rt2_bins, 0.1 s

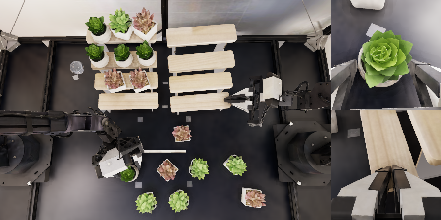R 168 -209 67, 11 86 -49, 99 -13 -1, 0. L -60 114 26, -65 -28 -70, -41 91 1, 57. Camera -4 -4 713, 21 0 -98, 0 -100 0

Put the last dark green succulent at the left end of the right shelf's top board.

0 128 128 129 128 128 128 255 128 128 128 128 128 128 126
